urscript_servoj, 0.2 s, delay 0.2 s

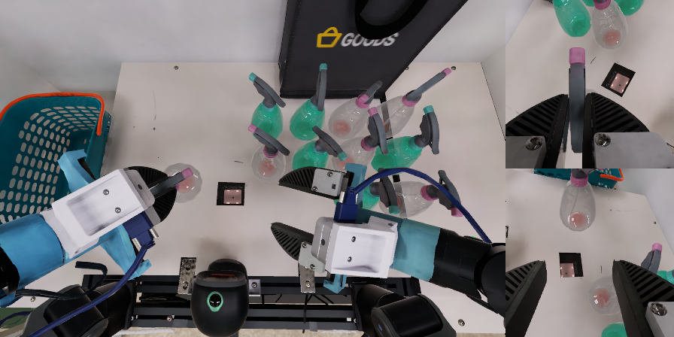R joints 15 51 -38 54 53 -96, 183 -71 226, 32 76 -56, 93 -16 33, 59. L joints -43 54 -54 2 55 23, 210 117 236, 50 -40 -77, -83 -49 -29, 12. Camera 140 -26 583, 28 1 -96, 1 -100 -1
servoj([0.2550, 0.8925, -0.6589, 0.9391, 0.9287, -1.6836]) # right
rq_move(95) # right
servoj([-0.7470, 0.9459, -0.9355, 0.0421, 0.9572, 0.4027]) # left
rq_move(222) # left

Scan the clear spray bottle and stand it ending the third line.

servoj([0.2559, 0.9065, -0.6607, 0.9539, 0.9470, -1.6808]) # right
rq_move(94) # right
servoj([-0.8149, 1.0476, -0.9990, -0.0836, 0.9154, 0.6162]) # left
rq_move(255) # left
